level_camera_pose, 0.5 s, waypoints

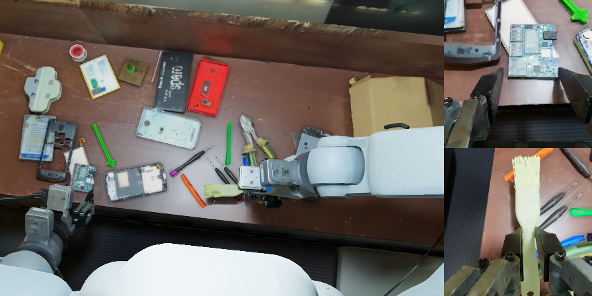R 45 1207 147, -47 88 -1, -2 0 100, 13. L -298 1253 152, 9 79 61, 99 0 -15, 54. Camera 1265, 0 98 19, 100 0 0
R511802287453588499498500600013 L425813288509579561599500485054

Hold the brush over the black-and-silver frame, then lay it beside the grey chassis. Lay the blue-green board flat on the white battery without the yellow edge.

R511802287453588499498500600000 L425805288510578561599499484053
